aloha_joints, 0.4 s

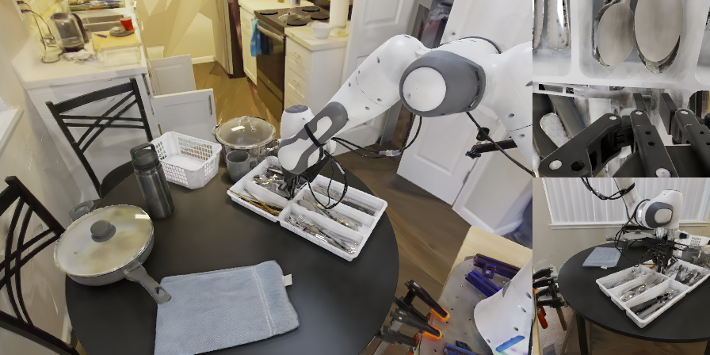R joints -10 51 2 -95 -1 148 -16, 664 -102 40, 2 0 -100, -15 99 0, 20. Camera 198 559 785, 51 -58 -63, -76 -65 -1
[-0.181, 0.896, 0.033, -1.663, -0.020, 2.576, -0.276, 0.23]

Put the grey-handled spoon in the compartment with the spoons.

[-0.173, 0.949, 0.027, -1.631, -0.024, 2.630, -0.269, 0.23]
